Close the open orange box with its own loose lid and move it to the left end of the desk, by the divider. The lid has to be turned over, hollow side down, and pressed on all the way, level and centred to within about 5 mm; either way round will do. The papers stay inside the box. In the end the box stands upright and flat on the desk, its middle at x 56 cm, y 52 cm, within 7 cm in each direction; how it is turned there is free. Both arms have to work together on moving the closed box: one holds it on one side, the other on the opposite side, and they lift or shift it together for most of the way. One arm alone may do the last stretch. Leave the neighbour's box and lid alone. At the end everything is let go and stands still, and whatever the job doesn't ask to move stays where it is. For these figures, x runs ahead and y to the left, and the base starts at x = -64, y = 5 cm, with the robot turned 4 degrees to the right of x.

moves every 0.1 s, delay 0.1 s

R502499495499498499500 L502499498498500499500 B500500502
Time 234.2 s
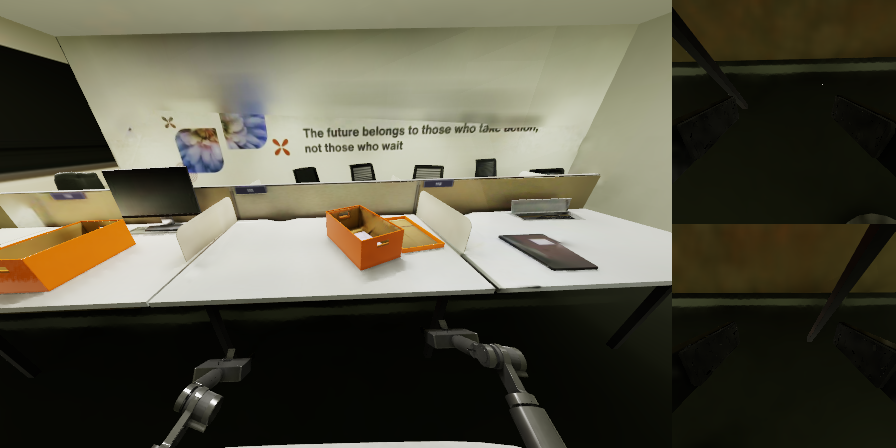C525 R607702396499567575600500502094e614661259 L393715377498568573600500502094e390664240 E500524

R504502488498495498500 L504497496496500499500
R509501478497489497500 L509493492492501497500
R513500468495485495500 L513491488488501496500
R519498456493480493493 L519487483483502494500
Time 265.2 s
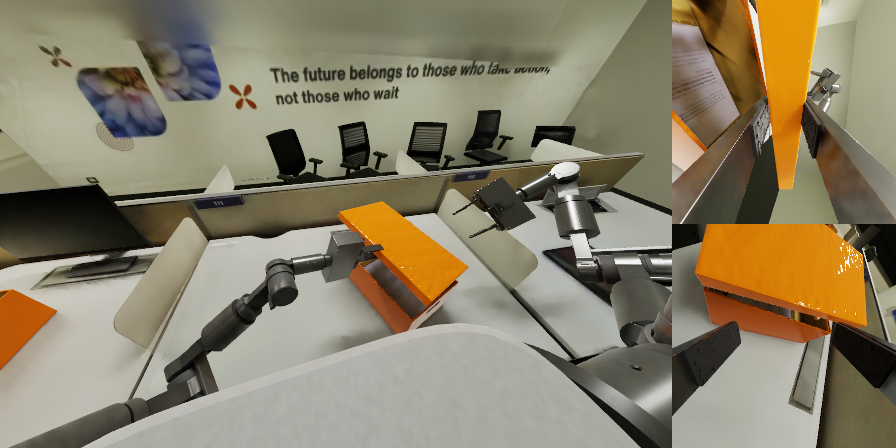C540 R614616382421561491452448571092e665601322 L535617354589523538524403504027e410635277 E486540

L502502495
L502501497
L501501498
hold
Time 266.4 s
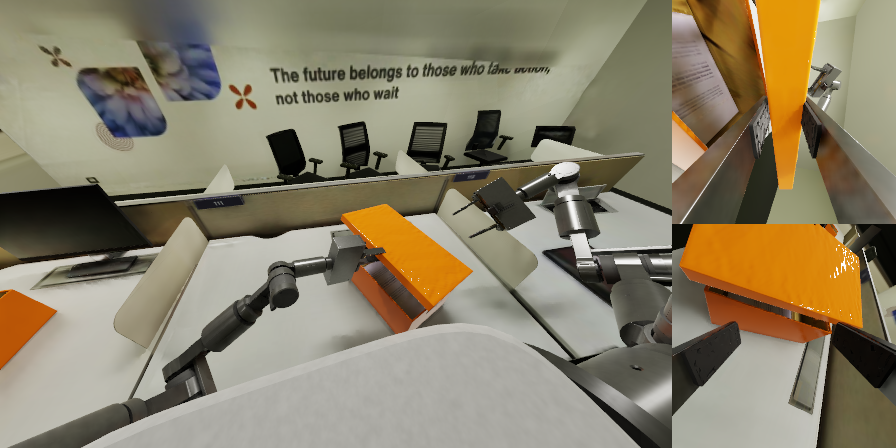C540 R614616382421561491452448571092e665601322 L536620352591522536522403503027e410636277 E486540

L503518501e507507491
L501518501e510511486
L499516500
L495513501
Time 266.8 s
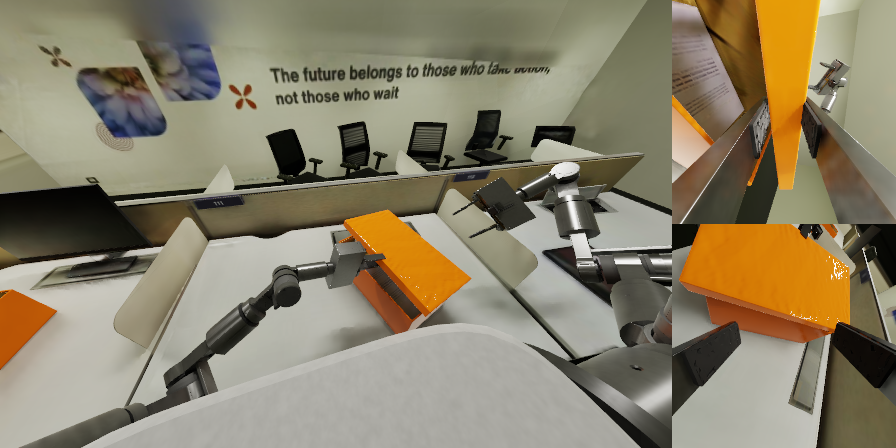C540 R614616382421561491452448571092e665601322 L537628352592522533522403503027e410638275 E486540

L491507502
L488503503
L487501504e497503496
L487501504e499504495
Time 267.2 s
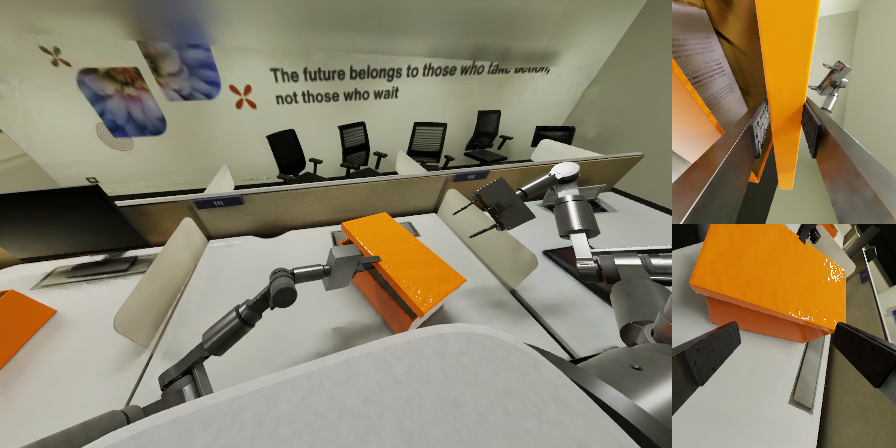C540 R614616382421561491452448571092e665601322 L533630353592522533522403503027e408639274 E486540

L492504502497500498490
L494507501496499497490
L496509500496499497490
L497511500496499497490
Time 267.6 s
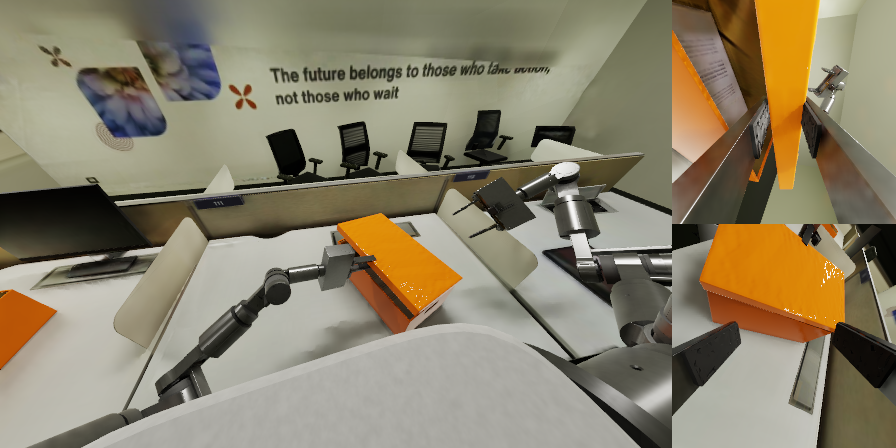C540 R614616382421561491452448571092e665601322 L530632354592520533519402507027e407640272 E486540

L497510500497499497490
L497510499498499497490
L498510499499499497490
L498511499500500497490
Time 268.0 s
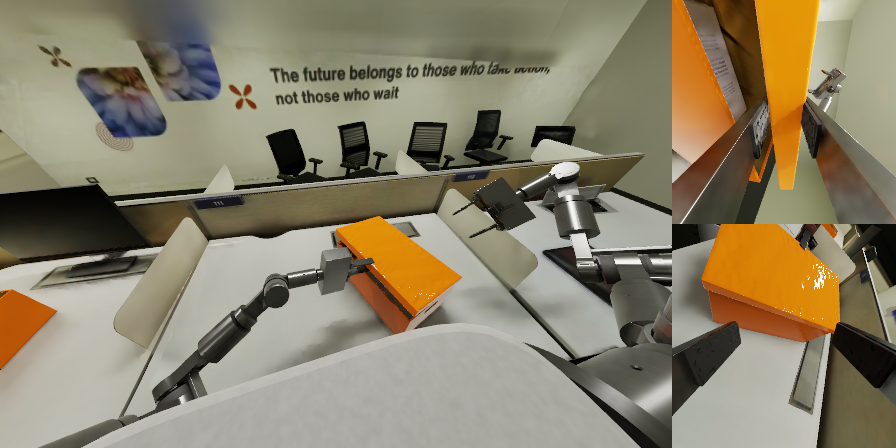C540 R614616382421561491452448571092e665601322 L529635354593517534514401509027e406642269 E486540

L499508499501500497490
L499505500e503504493
L499502500e505503495
hold
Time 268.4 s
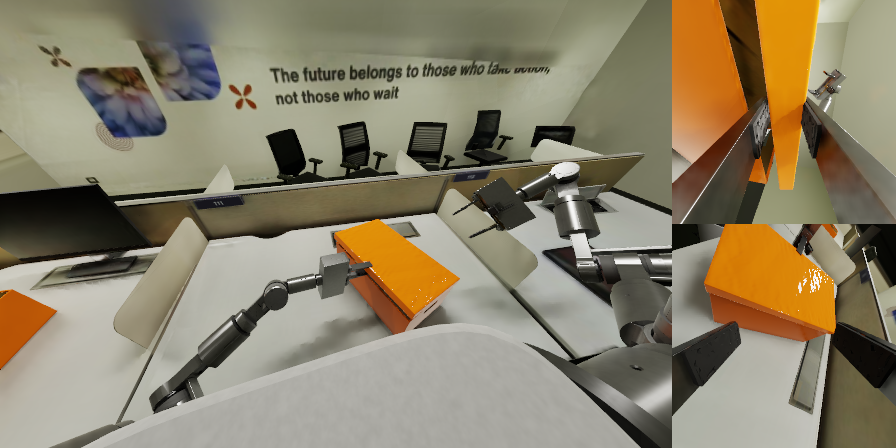C540 R614616382421561491452448571092e665601322 L528639354593514534512401509027e405644267 E486540

hold
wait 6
L498499498500500500514
L496500497
L492500494
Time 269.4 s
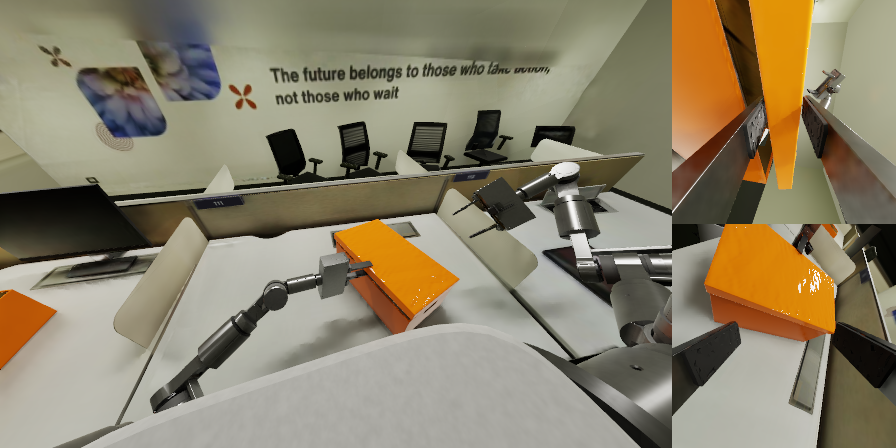C540 R614616382421561491452448571092e665601322 L528639353593514534512401508037e405645266 E486540

L488500492500500500493
L485500491501500500494
Re494503504 L484500490
R497501499498500499500e491505505 L488499493508502506505
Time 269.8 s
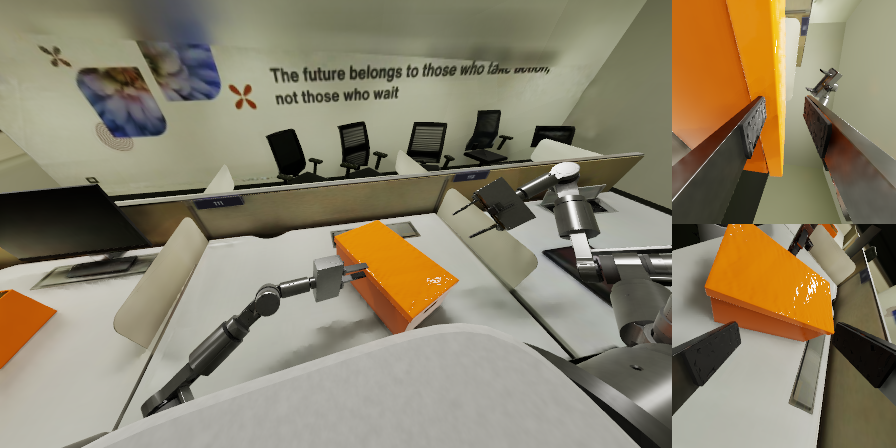C540 R614616382421561491452448570092e665602322 L523638350593513534511401508036e401646263 E486540

R493504498497500498500 L491497496515504512506e495497504
R485509497494500497500 L495493501524505517514e499492511
R477514496491500496500 L498491504529506520511
R471517495490499494500 L500491505531506522514
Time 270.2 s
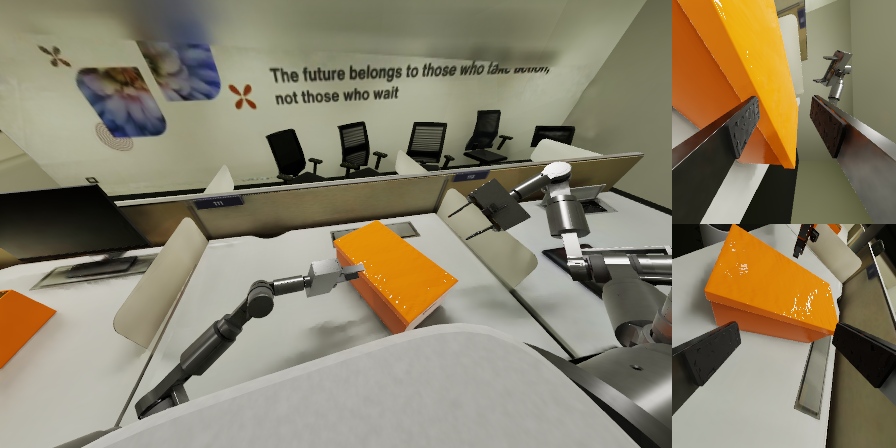C540 R610619381423563487451454574092e661604325 L520637349591522534530406481051e398645265 E486540

R469519494489499493500 L500492506531506522511e505488516
R468520494488500494500e472513516 L503497507530506521513e512492511
R467520494487500494500e469514516 L506500508528506519510
R466520493487499494500 L507504509527506519512
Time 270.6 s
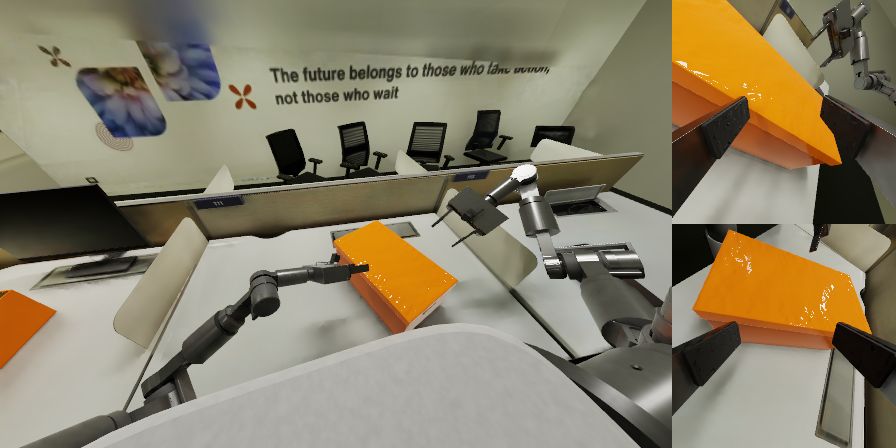C540 R597628379430567476447473580092e652608330 L520635351585535539552438441072e400640272 E486540

R467520493488499493500 L508507511527506520509e518497504
R468519494489500494500 L508507510526505519511e524503497
R469517495489500494500 L509507508523505516508
R478512496492499496500 L506505506517504512505
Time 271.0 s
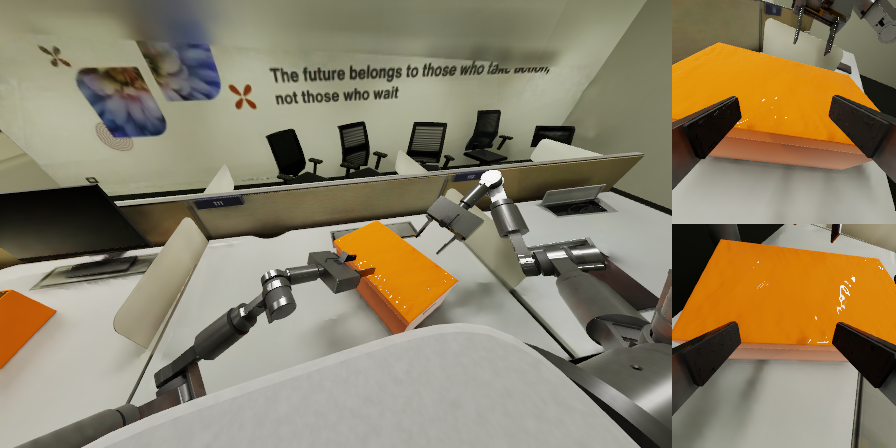C540 R583636376436568463445493583092e641612335 L524637356578542547557482420089e405638275 E486540

R486507497495499498500 L504503504511502508500e517506491
R494503498497500499500 L502501503505501504500e516508489
L502501499
hold
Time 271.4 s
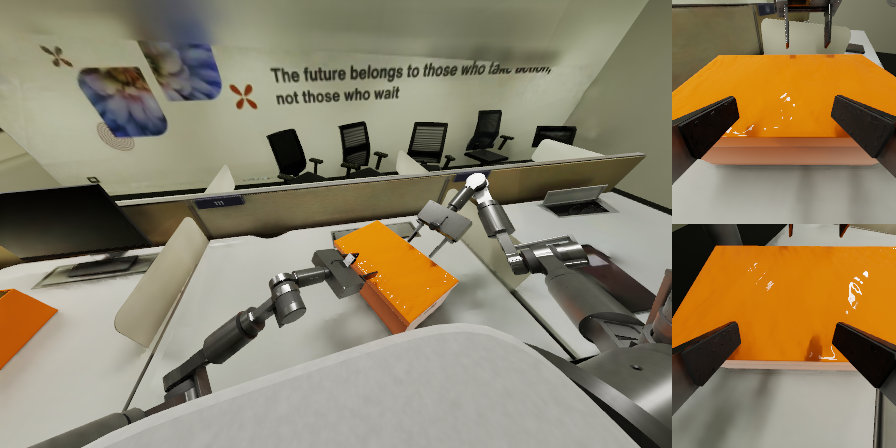C540 R578639374439567458444500583092e636613337 L525638357575543550556499417093e410639273 E486540

hold
hold
R499503502 L499504502
R499506503 L498507504
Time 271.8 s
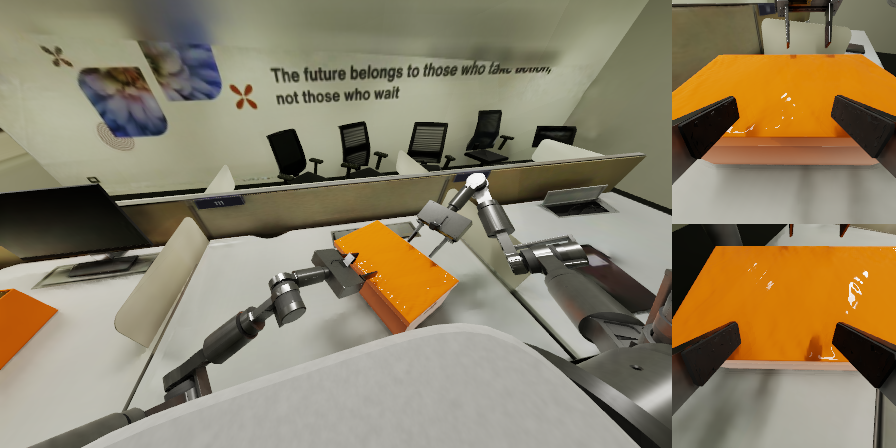C540 R578639375439567458444501583092e636613337 L525639357575543550556499417093e410639273 E486540

R500508502 L498510504e507506491
R500510502 L499511504e509508488
R500509501 L500510501
R500507500 L500507500
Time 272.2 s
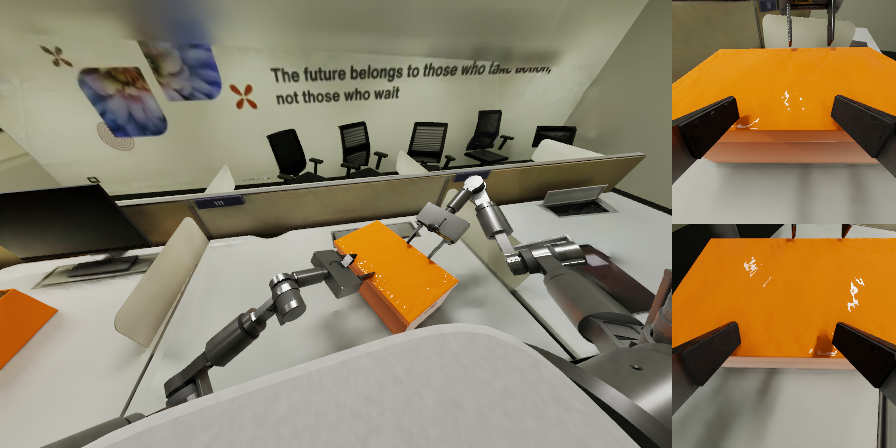C540 R578643376439567458444501583092e636613337 L524643359575543550556500417093e411641271 E486540

R500504500 L500503500
L500502500e508504493
R500498501 L499499499e509504493
R501496501 L499496498
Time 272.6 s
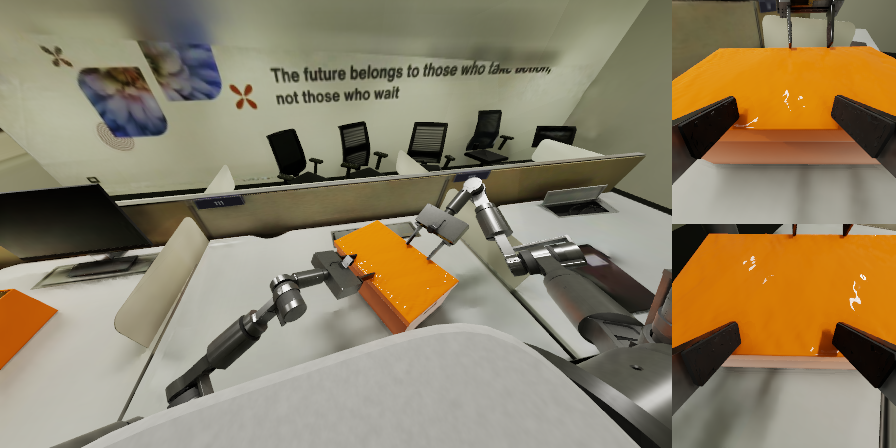C540 R578644376439567458444500583092e636614337 L524643359575543550556500417093e412642269 E486540

R507493504e496497503 L494494496
R512492508e497493506 L488492493
R517499511501501501500 L484500486
R522507512503501503500 L482508481499500499500
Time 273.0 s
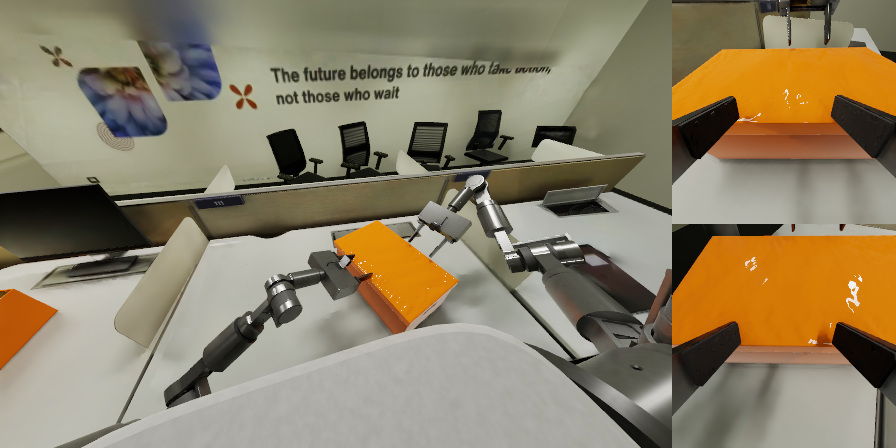C540 R581642378438567458444500583092e635613338 L521641357575543550556500417093e412644266 E486540

R519520502509500509500 L497523474498500497500e503521465
R513530493514499514500 L513533469497500496500e518524454
R512537486516499517500 L523538464496500495500
R510539484517499519500 L526538464496500495500
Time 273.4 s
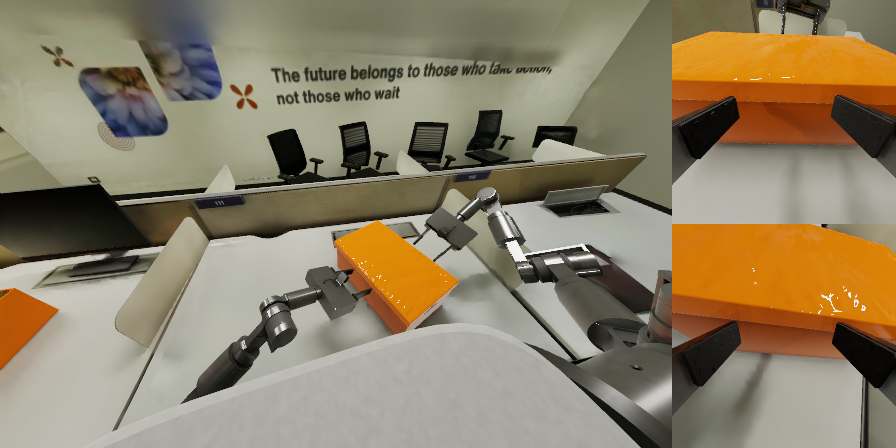C540 R588652378428562468444478580092e642617330 L522651345577541549556495417093e413652253 E486540

R510540483517499519500 L526539463496500495500
R510539484517499518500 L526539464496500495500
R508530487513499514500 L520530472497500496500e519508461
R505521490508500510500 L514521480498500497500e518504470
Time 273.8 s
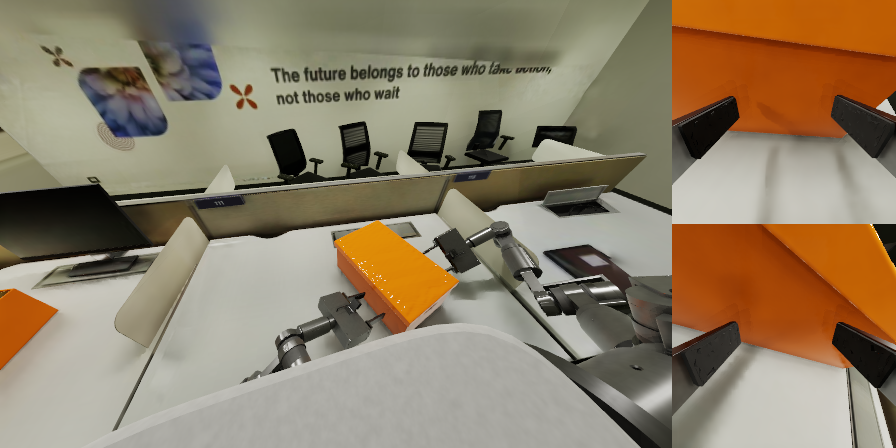C540 R592667372414547479453444568092e649628314 L532668331580538547555487417093e419657236 E486540

R502509496504500505500 L507509490
R501503499 L502502498
hold
hold
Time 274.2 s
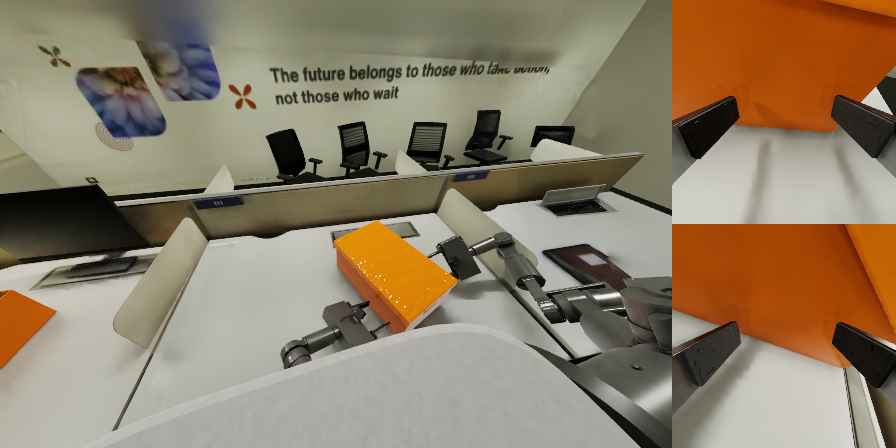C540 R593671371411542482457438565092e650630310 L535671327580537547555485418093e423658230 E486540

hold
R496499497 L503499502
R493499495 L506499504499500501500
R492500494 L507499505
R492500494 L508498506
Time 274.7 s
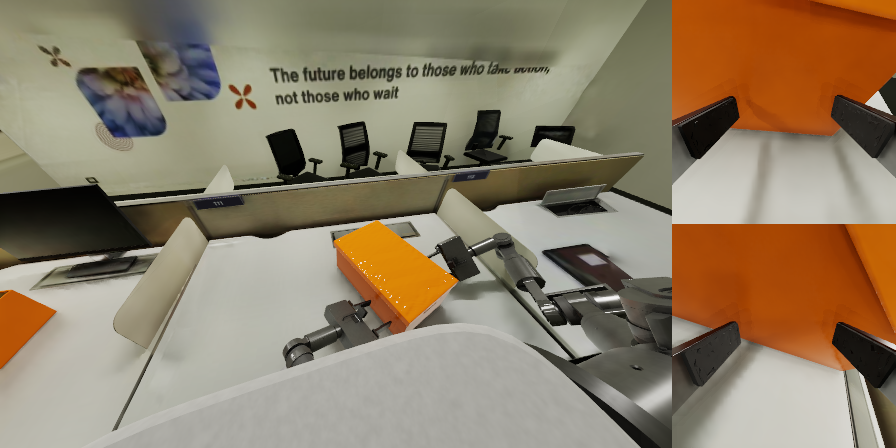C540 R592671370411542482457437565092e650631309 L537671328580537546555484418093e425658231 E486540

R494498496 L506497504
R496497497 L504496503
R498496499 L502495502
R500496499 L501495501e505499498
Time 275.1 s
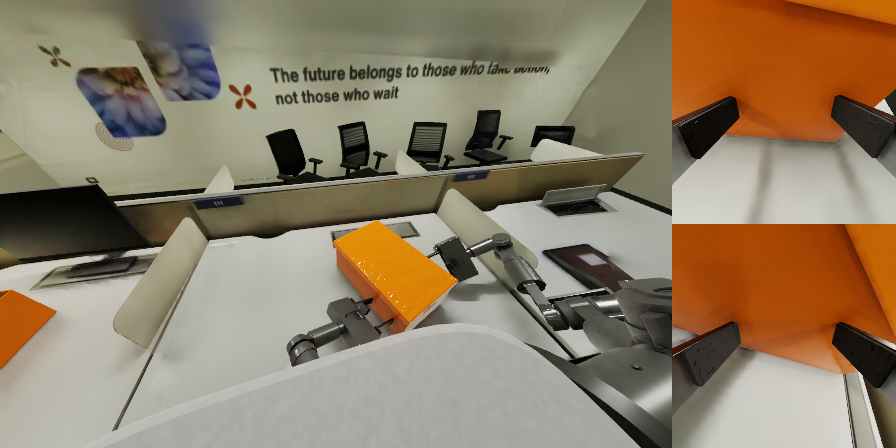C540 R589670369411543483457437565092e650632306 L539670330580538546555484418093e427657232 E486540

R497496496 L496497498e500500497
R493497493499501500500 L492498496500501500500
R485498488499503500500 L482499494500503501500
R478499484499504500500 L474498492500504501500
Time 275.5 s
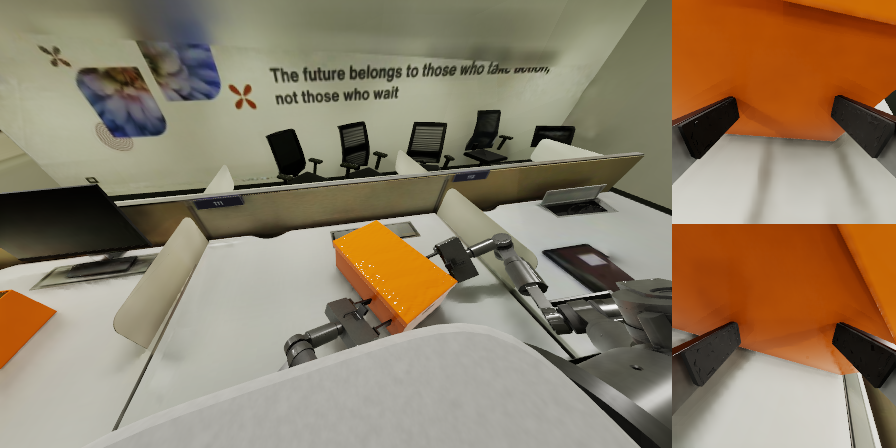C540 R587669367411543484457437565092e651633303 L536670329580539545554485417093e424658232 E486540

R467498479499506500500 L462497491500505502500e462504504
R460499476500507500500 L453498491500507502500e455502506
R452498475500508500500 L443498493500508503500
R447498475500508500500 L437497495499509504500
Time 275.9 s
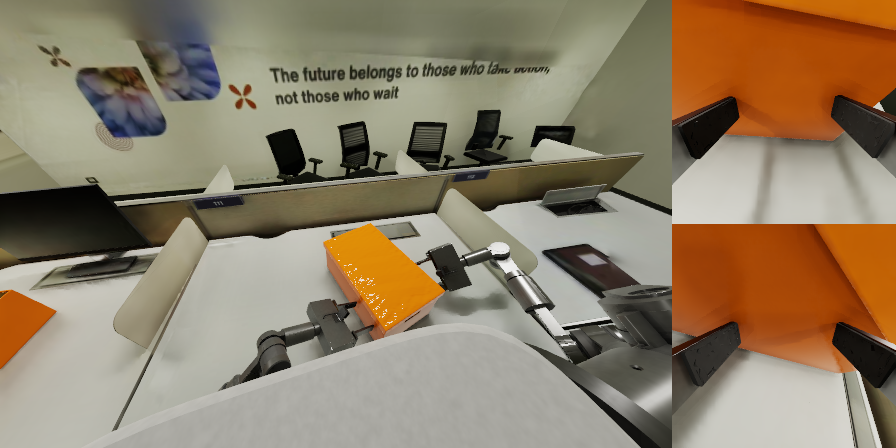C540 R573668359410544492463437569092e651640289 L519669324583542538547486413093e406658235 E486540

R444499477499509500500 L435496499499509505500
R443498481499509500500 L435496502500509505500e440482519
R442498483500508500500 L435496503500509505500e445479516
R441497483500508500500 L434495504499508505500
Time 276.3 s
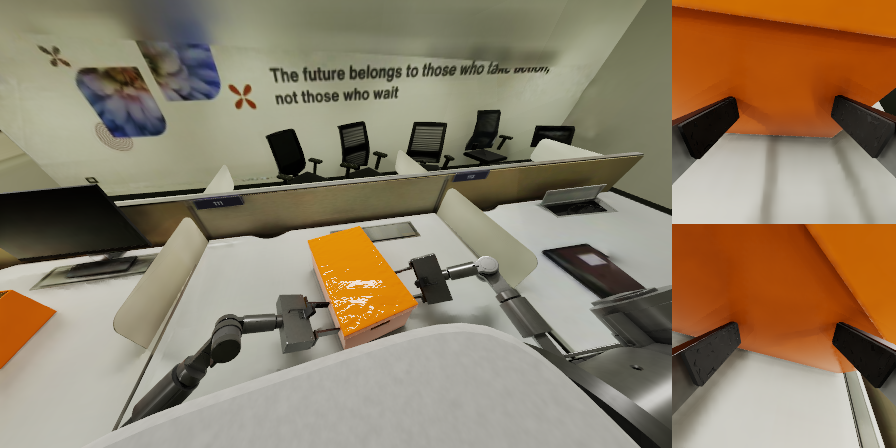C540 R550667350410544504472438573092e645647275 L491668323584548525535488407093e379652243 E486540

R440497484500508500500 L434495503499508506500
R441497486500507500500 L435495503500507507500
R441496488500505500500 L437495502500505507500
R441497489500504500500 L439496501499504507500
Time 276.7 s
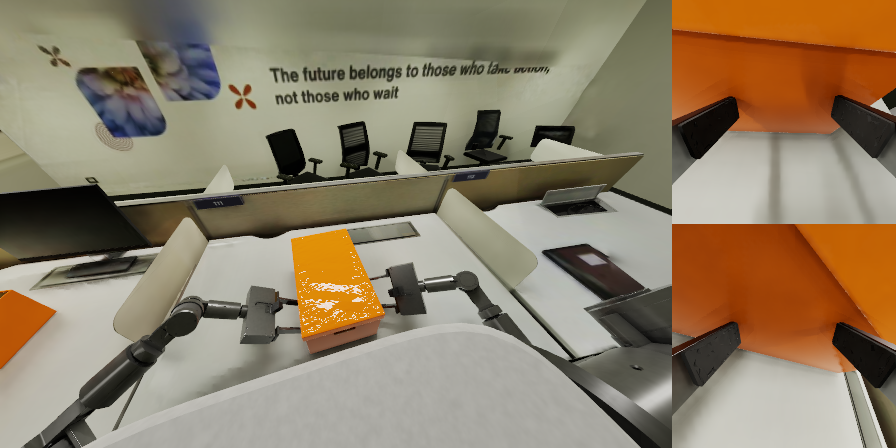C540 R525667344412545514480438576092e632654268 L464667323582556515525490404093e356640248 E486540

R441496494 L441496502499503507500
R442496497500502500500 L441495503499502508500
R443496503 L443496505499501508500
R443495505 L445495507499500508500
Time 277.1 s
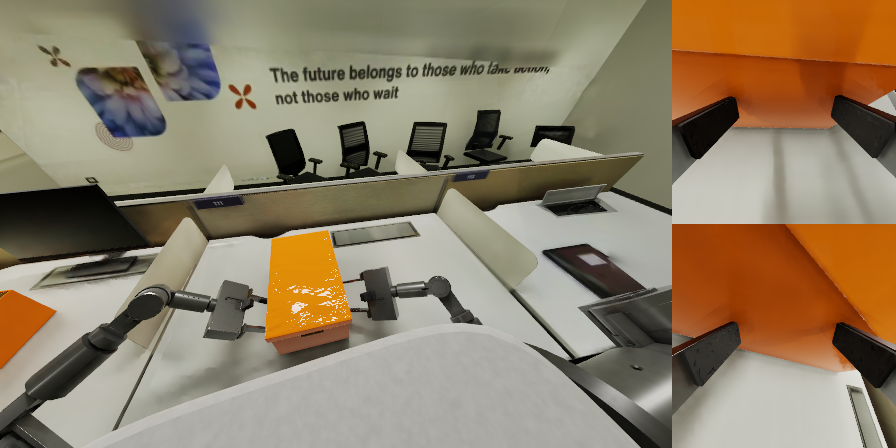C540 R502666341413546517483439577092e614659270 L439665323576565511521491403093e341628248 E486540

R444495510 L445496510499500508500
R444496512500499500500 L446496512499499509500
R444496514 L447496512499499509500
R445496514 L446497512499499509500
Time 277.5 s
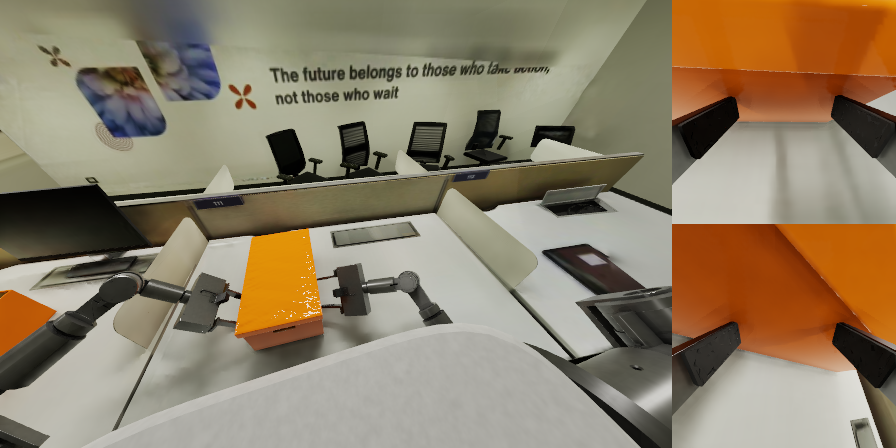C540 R478666345413546517482438577092e595660277 L416664327567574510522493403093e331617249 E486540

R445496514501499501500 L447497513498499509500
R444497514500498500500 L447497513498499509500
R446497514 L448497513499499509500
R444496514 L447497513499499510500
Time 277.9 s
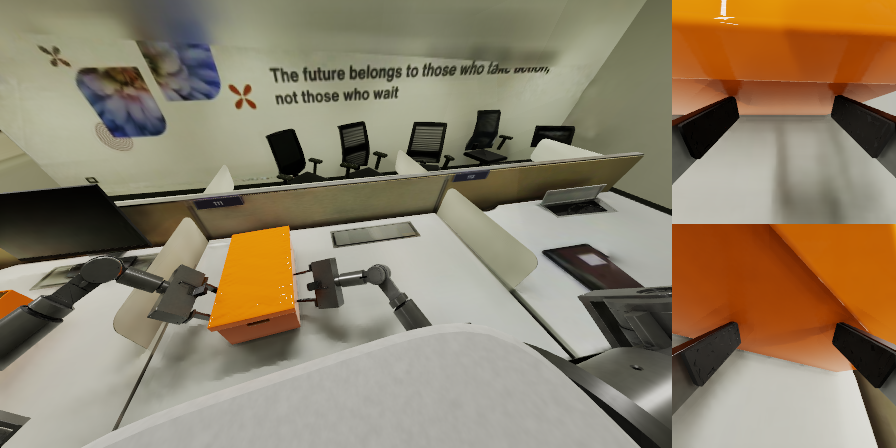C540 R455666351413546515481438576092e577656286 L393664331556582508524493403093e326607251 E486540

R445496514501499500500 L447496512498499510500
R447498514 L448497512498498510500e498486510
R449496513e468477527 L452497512499499510500e500488510
R454497511500499500500e472476527 L458497511499499509500
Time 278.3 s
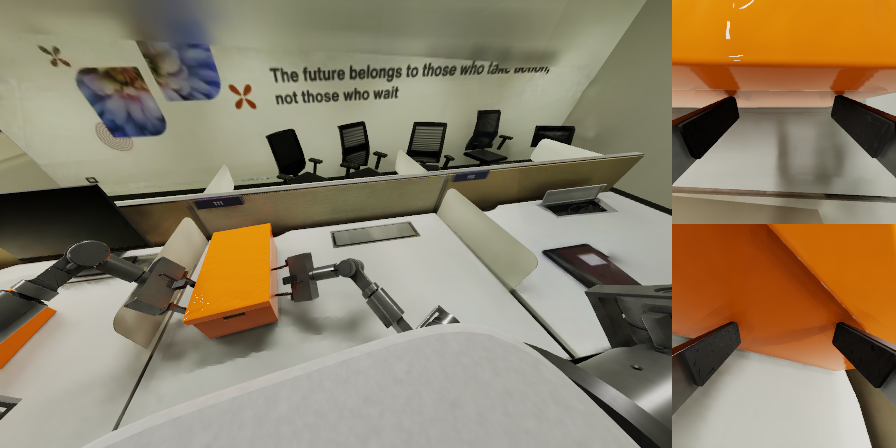C540 R433665357413546515480438576092e560648294 L371663336543590506526495404093e324600255 E486540

R464497510 L466497509499499507500
R471497507 L473498507499499505500
R480498504 L482498505499499503500
R487497502e495491512 L490498503500499502500
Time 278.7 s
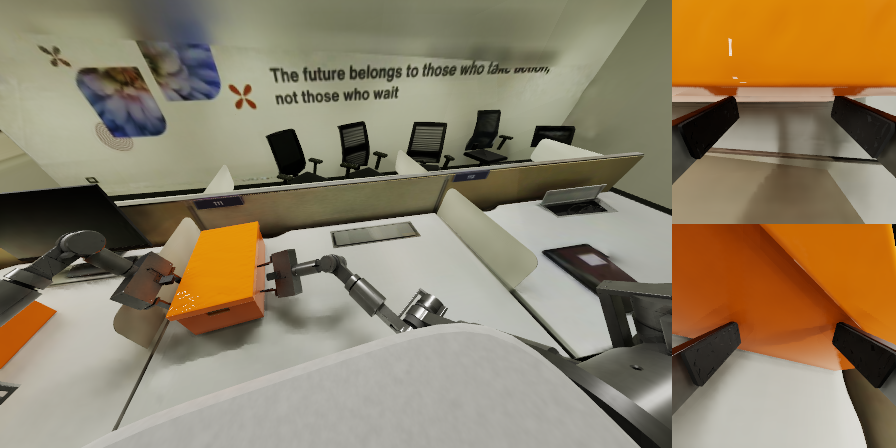C540 R419665361413547514479438576092e551641302 L357662339534594505527496404093e324596258 E486540

R495501501e503496511 L495502502
R501505502 L498505501
R504507502 L497507500
R506508502 L496508499
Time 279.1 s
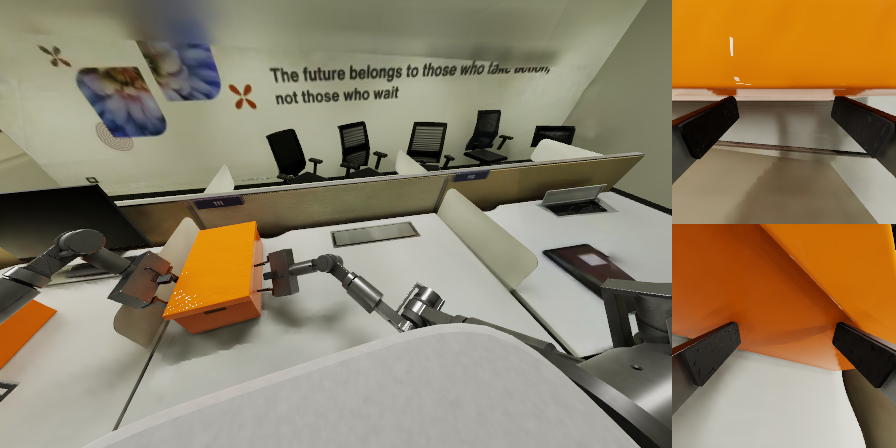C540 R416665361412546514480438575092e550639305 L354663340533594506527497404093e324595258 E486540

R503505500 L498505499
R501502500e503499504
Re503499504
hold
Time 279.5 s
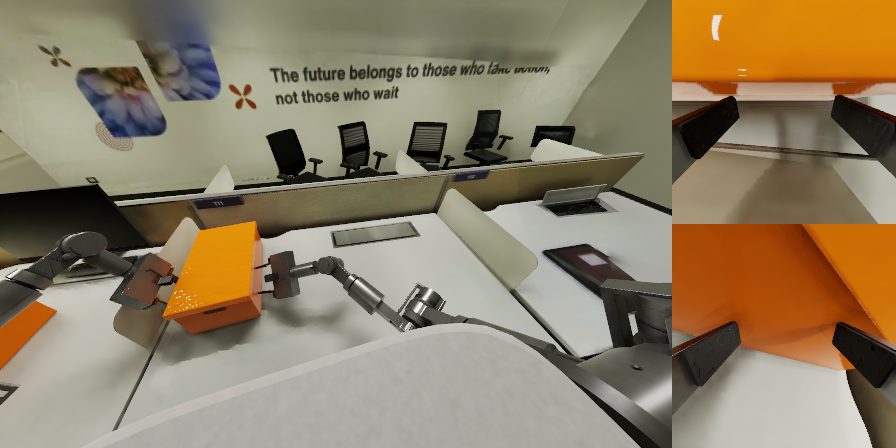C540 R417668360412546513479438576092e551640305 L354664340533594506527497404093e324596258 E486540

hold
hold
R503498501 L499498500
R505497500 L497496499
R515493498 L493485498
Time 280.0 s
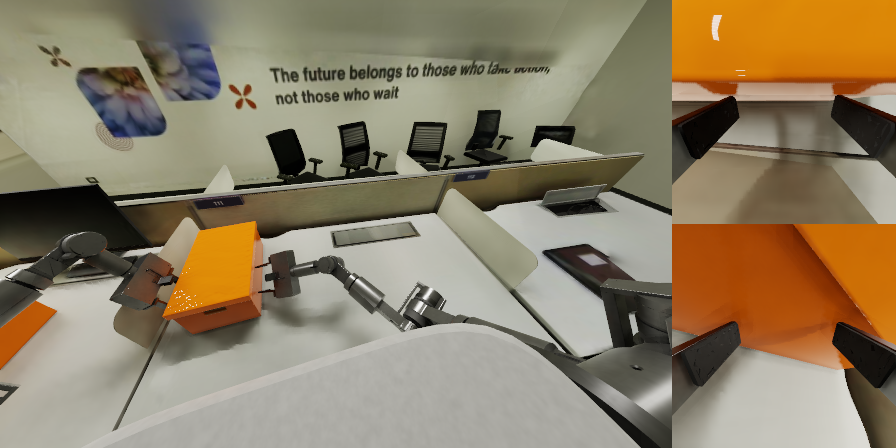C540 R418667361412546514480438576092e553640305 L354664339533594506527496404093e323595258 E486540

R524488497 L490474498
R532485497e530510506 L487466499
R536483495e534510506 L486462499
R536480494 L492460497
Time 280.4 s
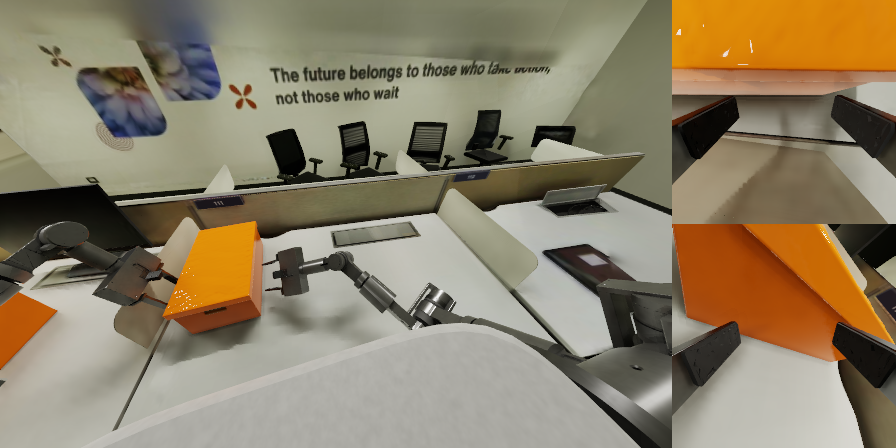C540 R428660359412545514480438576092e561644306 L350653338533594506527496404093e321590257 E486540

R534477493 L499459495
R530470491 L511460492
R527465489 L520460489
R526463489 L523461488e500492503
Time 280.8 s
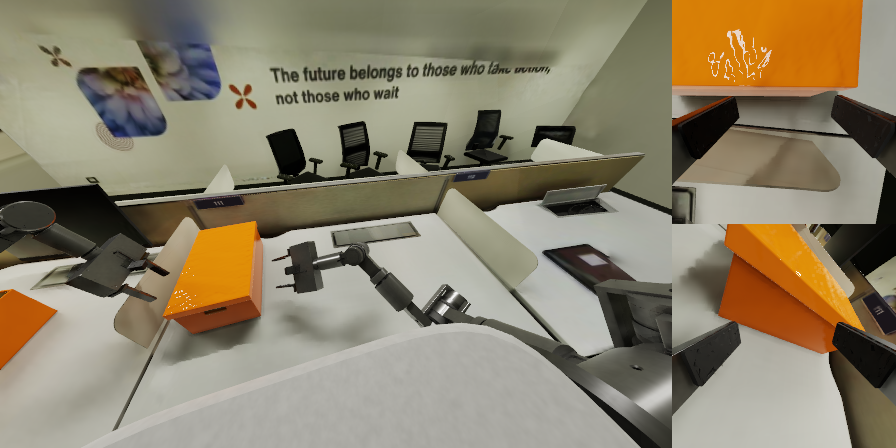C540 R441649355412546514480438576092e571647307 L352637336533594506528496404093e319583257 E486540

R525464490 L522461489e502493506
R518473493 L517472492
R512482495 L512481495
R506492497 L506491497
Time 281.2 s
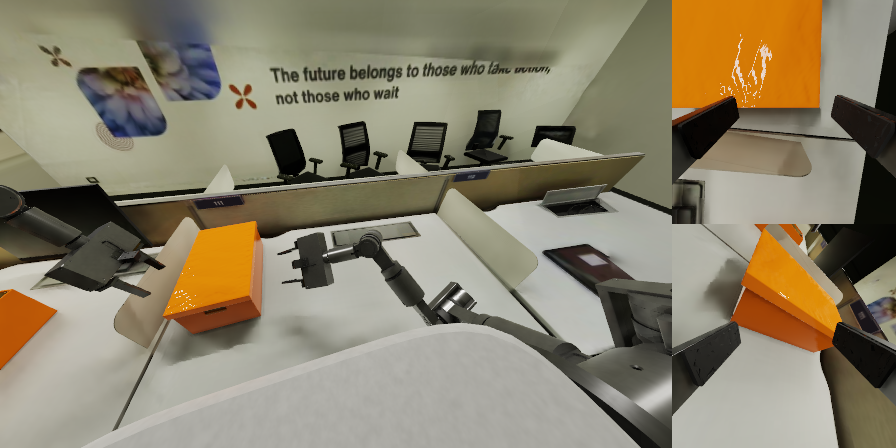C540 R450636351412546513479438576092e575646310 L360623332533594506528496404093e319580258 E486540

R502498500 L501497499
hold
hold
hold
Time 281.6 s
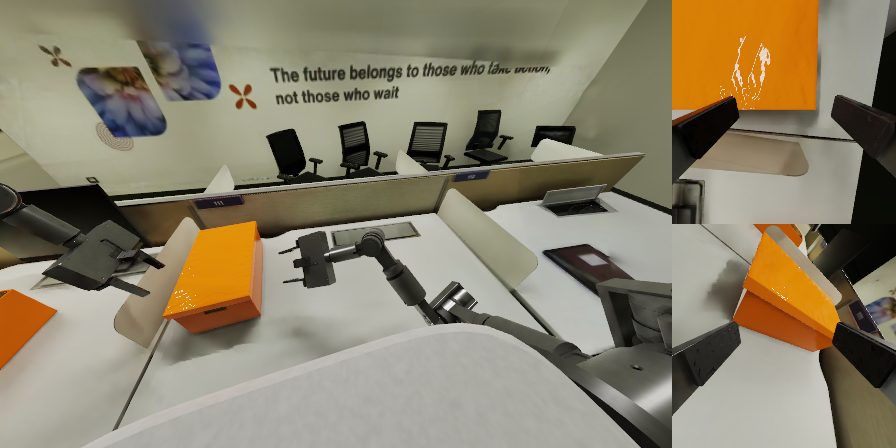C540 R451634351412546513479438576092e575646310 L360622331533594506528496404093e319579258 E486540

hold
hold
hold
hold
